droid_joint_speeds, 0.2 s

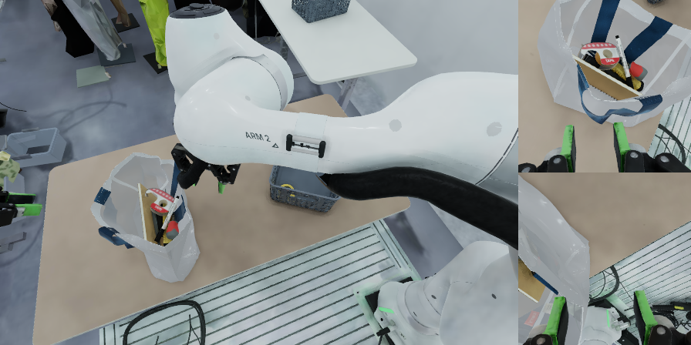R joints 32 9 12 -91 10 100 77, 417 41 288, -10 16 -98, -57 -82 -7, 53. L joints -47 -39 47 -125 -7 111 53, 467 381 339, 17 -57 -81, -85 -51 17, 33. Camera 133 20 774, 48 -17 -86, -35 -94 -1

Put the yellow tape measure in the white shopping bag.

[-0.14, -0.22, -0.09, -0.27, 0.19, 0.02, -0.11, 0.34, 0.00, 0.00, 0.00, 0.00, 0.00, 0.00, 0.00, 0.60]
